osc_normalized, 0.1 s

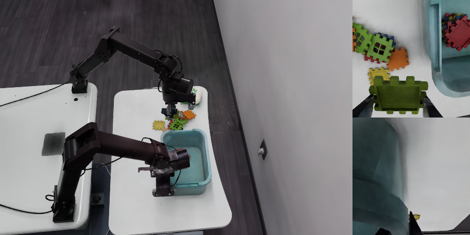R 352 -173 110, 1 39 -92, -100 5 1, 14. L 405 53 165, 6 -8 -99, -18 -98 7, 50. Camera 346 -768 1184, 6 62 -79, 100 -9 0

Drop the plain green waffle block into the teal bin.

[0.000, 0.000, 0.000, 0.000, 0.000, 0.000, 0.78, 0.042, -0.161, -0.007, -0.070, -0.029, 0.180, -0.04]
